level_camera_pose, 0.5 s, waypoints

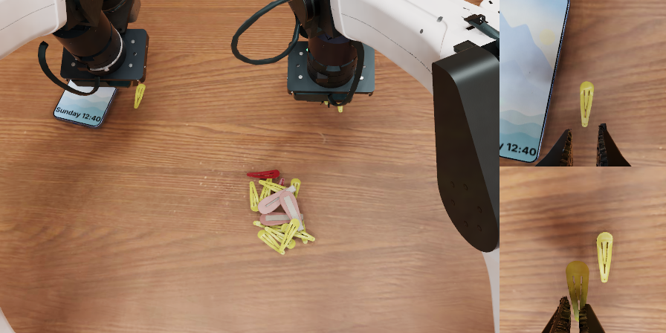R 66 649 420, 2 99 17, 100 -1 -6, 9. L -203 639 451, 2 97 25, 100 0 -7, 15. Camera 699, -5 90 44, 100 6 0
R516662355502599517600499494009 L449660363502597525600500493015

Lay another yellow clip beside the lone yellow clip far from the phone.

R515664358500598518600501494000 L449660363503597525600499493014
